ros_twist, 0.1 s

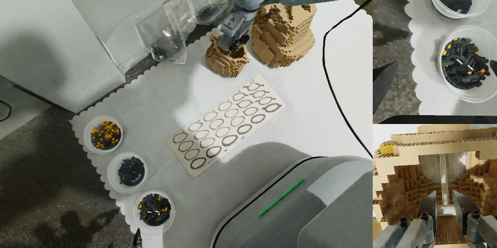R 510 -251 88, 2 -7 -100, 97 25 0, 20. L 201 425 122, 50 -33 -80, -14 -94 30, 101. Camera 244 164 790, 18 -13 -97, -60 -80 0

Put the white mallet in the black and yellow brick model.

right_twist: {linear: {x: -0.003, y: 0.007, z: 0.135}, angular: {x: 0.00, y: 0.00, z: 0.00}}
right_gripper: {position: 0.025}
left_twist: {linear: {x: 0.000, y: 0.000, z: 0.000}, angular: {x: 0.00, y: 0.00, z: 0.00}}
left_gripper: {position: 0.101}
